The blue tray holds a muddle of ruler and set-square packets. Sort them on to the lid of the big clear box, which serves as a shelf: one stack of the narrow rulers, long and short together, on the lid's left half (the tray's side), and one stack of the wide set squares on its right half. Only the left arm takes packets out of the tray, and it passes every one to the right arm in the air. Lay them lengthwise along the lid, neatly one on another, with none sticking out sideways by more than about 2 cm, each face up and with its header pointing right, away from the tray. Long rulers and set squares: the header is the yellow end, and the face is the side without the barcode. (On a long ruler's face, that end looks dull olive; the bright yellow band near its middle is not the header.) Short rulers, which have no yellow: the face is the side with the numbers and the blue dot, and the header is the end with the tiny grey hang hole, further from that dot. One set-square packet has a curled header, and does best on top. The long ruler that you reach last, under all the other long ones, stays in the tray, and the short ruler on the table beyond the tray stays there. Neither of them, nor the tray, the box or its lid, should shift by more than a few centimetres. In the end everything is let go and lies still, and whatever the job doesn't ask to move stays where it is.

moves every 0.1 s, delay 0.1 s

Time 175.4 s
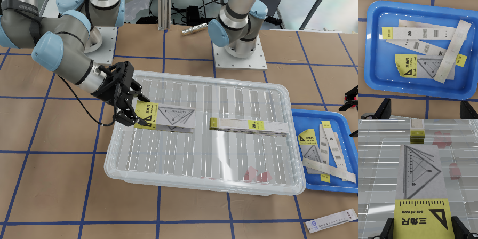C561 R487657340566575494493499400074 L643655335499600500502500400088

R500501500 L503504497500505499500
R500502500 L505507493500511499500
R500506500 L514524481501520499463
R500509500 L522540470502528498464
R500512500 L530556460502529499463
R500513500 L534568454502528499490
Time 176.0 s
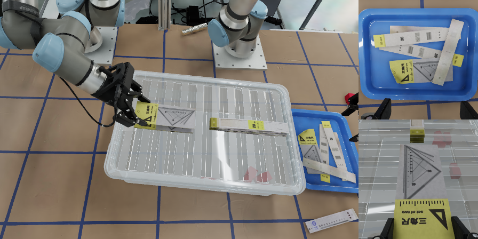C561 R487658340566575494492499400074 L646661330501600501485501401076

R500512500 L536575451502521499475
R500510500 L537579450501514499489
R500507500 L531581458501508499500
R500505500 L525582467500504500500
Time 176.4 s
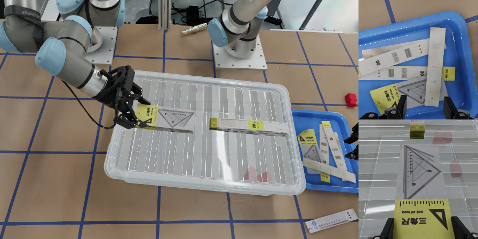C561 R487661340566575494492499400074 L656681317502600502468502405051

R500503501500500500514 L516573479
R500502501500500500514 L509564488
R500501501500500500514 L504545494
R500501500500500500514 L501531498
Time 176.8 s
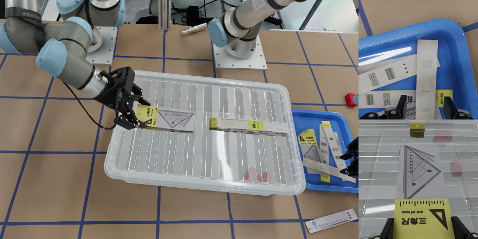C561 R487661340566575494492499400080 L659696313502600501467502406051

R500501500500500500514 L500519499
L500511500
L500506500
L499504501
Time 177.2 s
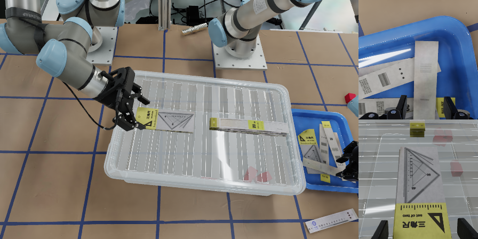C561 R487662340566575494492499400087 L659698313502600501467502406051

L499503501
L499502501
L499502501
hold
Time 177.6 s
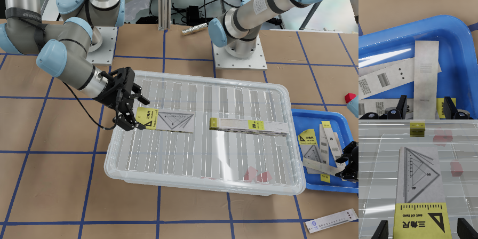C561 R487662340566575494492499400087 L659699313502600502467502406051

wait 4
R500498500 L500501500
R500496500 L500503499
R500489500 L499508500500500499500
R500481500 L499512500
R498474500 L499516500
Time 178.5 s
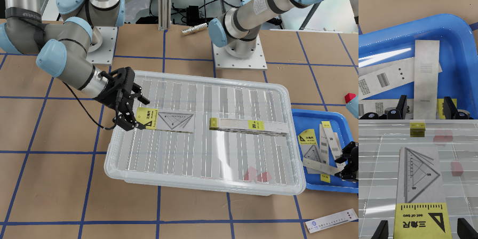C561 R487660340566575495492500400087 L659701313502600502467502406051

R497469500 L500518500
R496466500 L500516500
R494464499 L500513500
R494465499 L500509500
